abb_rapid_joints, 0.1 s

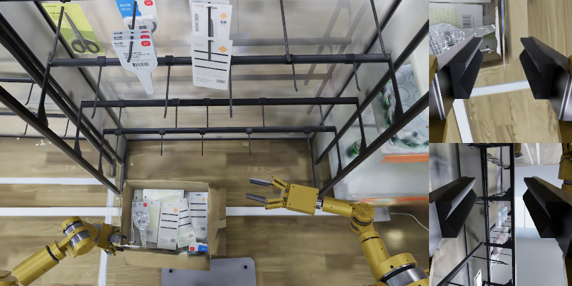R joints -113 63 101 -87 115 65 75, 369 -177 619, 30 93 -21, -95 32 3, 44. L joints 85 71 -50 -93 -27 80 49, 231 329 378, -6 -17 -98, -98 21 3, 34. Camera 68 -50 1909, 35 -1 -94, -5 -100 -1
T_ROB_R: MoveAbsJ [-112.5,63.1,100.6,-86.8,115.3,65.3,74.7], vmax, fine, tool0;
T_ROB_R: g_MoveTo 43.6;
T_ROB_L: MoveAbsJ [84.8,70.6,-50.0,-93.0,-26.5,79.7,48.7], vmax, fine, tool0;
T_ROB_L: g_MoveTo 34.3;

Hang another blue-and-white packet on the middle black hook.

T_ROB_R: g_MoveTo 44.8;
T_ROB_L: MoveAbsJ [85.3,71.6,-49.3,-90.9,-24.8,77.7,48.3], vmax, fine, tool0;
T_ROB_L: g_MoveTo 34.2;
